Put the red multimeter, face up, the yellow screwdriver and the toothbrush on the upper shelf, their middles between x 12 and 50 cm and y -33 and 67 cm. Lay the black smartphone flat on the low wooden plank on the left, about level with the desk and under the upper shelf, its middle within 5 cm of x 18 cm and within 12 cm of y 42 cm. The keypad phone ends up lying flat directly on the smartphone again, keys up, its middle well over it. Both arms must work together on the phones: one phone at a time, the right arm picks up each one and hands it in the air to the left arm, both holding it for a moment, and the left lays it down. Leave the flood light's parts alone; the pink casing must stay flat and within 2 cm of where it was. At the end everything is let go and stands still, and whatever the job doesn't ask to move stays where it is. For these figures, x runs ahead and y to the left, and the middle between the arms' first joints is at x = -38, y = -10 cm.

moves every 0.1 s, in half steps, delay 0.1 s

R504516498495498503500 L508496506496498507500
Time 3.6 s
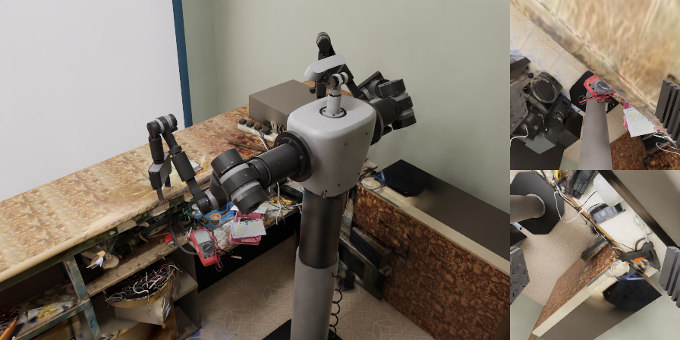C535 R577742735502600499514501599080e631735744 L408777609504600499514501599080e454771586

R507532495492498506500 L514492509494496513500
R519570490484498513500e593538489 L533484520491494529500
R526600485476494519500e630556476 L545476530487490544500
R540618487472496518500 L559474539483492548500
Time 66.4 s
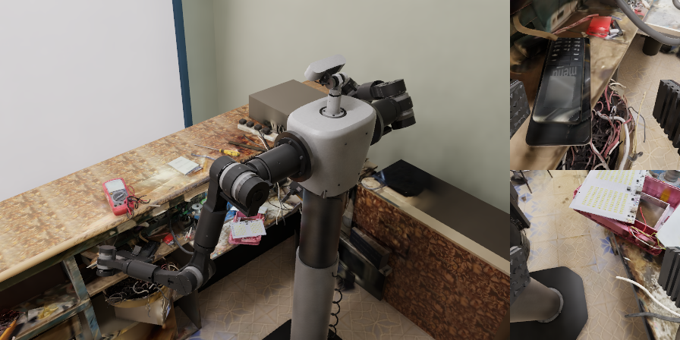C535 R536836659432564464452499588079e627737741 L384845586525554581594506467077e445789504

L511498483e514506499
hold
hold
hold
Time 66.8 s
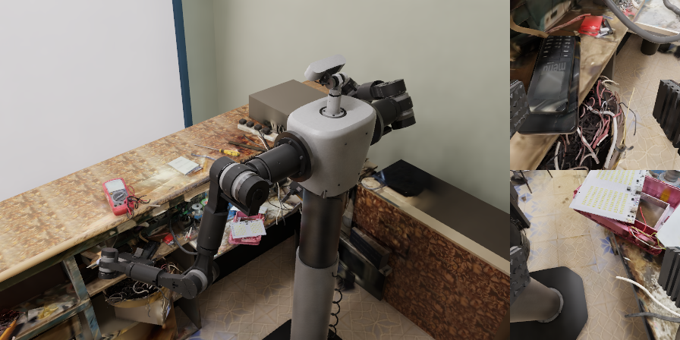C535 R536836659432564464452499588079e627737741 L385844585525553581594506467077e448790503

hold
hold
hold
hold
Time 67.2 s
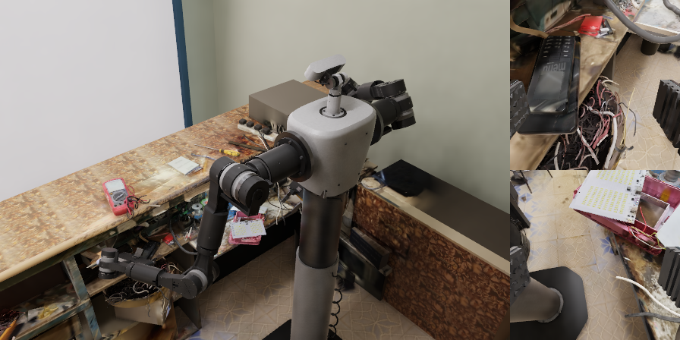C535 R536836659432564464452499588079e627737741 L385844585525553581594506467077e448790503

hold
hold
hold
hold
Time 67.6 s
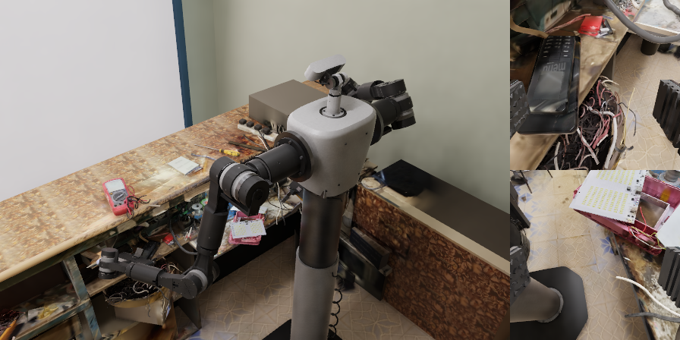C535 R536836659432564464452499588079e627737741 L385844585525553581594506467077e448790503

hold
hold
hold
hold
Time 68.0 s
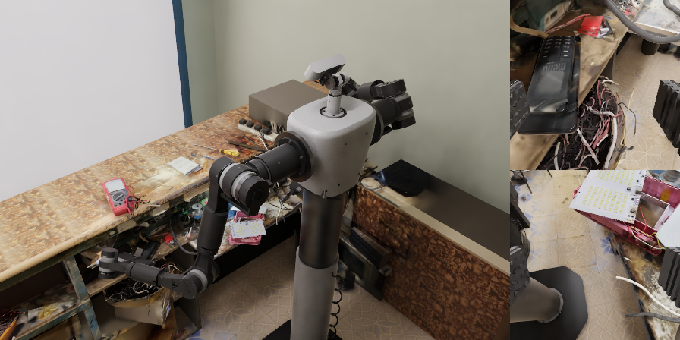C535 R536836659432564464452499588079e627737741 L385844585525553581594506467077e448790503

done
